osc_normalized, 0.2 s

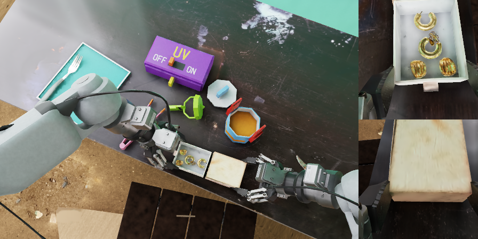R 516 -74 15, 3 71 -70, 100 -5 0, 69. L 525 75 13, -4 -58 -81, -100 7 1, 64. Camera 368 34 863, 28 8 -96, 28 -96 0

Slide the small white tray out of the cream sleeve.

[-0.001, 0.004, 0.000, 0.000, 0.000, 0.000, -0.74, 0.030, 0.049, 0.046, 0.002, 0.004, -0.139, -0.05]
